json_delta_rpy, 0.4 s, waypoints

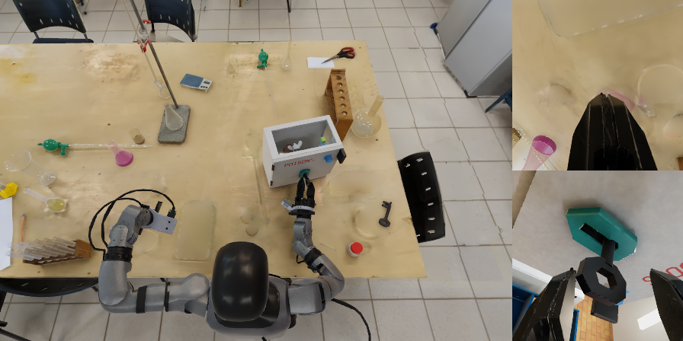R 381 -199 132, 98 -15 14, -2 64 76, 55. L 241 314 152, 26 -2 -97, -92 31 -25, 0. Camera -12 -25 1024, 44 1 -90, 0 -100 -1

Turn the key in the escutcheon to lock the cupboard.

{"right": {"position": {"x": 3.5, "y": -4.8, "z": -5.3}, "rotation": {"roll": -35.7, "pitch": 7.5, "yaw": 9.4}, "grip": 0.70}, "left": {"position": {"x": 0.0, "y": 0.0, "z": 0.3}, "rotation": {"roll": 0.2, "pitch": 0.0, "yaw": 0.2}}}
